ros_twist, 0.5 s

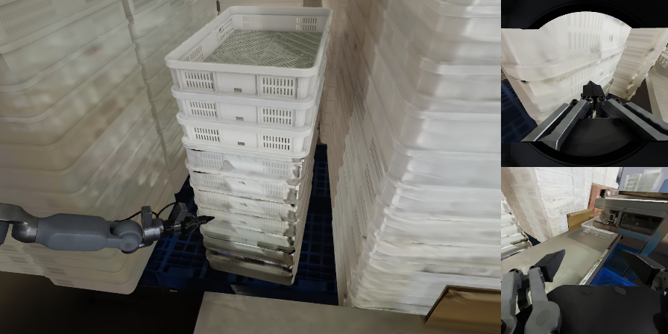R 416 -341 308, 93 25 -28, 26 -96 2, 98. L 496 530 138, 96 20 -19, 23 -97 10, 0. Camera 514 -258 997, 13 76 -63, 98 -20 -4

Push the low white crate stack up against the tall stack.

right_twist: {linear: {x: 0.000, y: 0.000, z: 0.000}, angular: {x: 0.00, y: 0.00, z: 0.00}}
right_gripper: {position: 0.098}
left_twist: {linear: {x: -0.183, y: 0.093, z: -0.031}, angular: {x: -0.88, y: -0.27, z: 0.64}}
left_gripper: {position: 0.000}
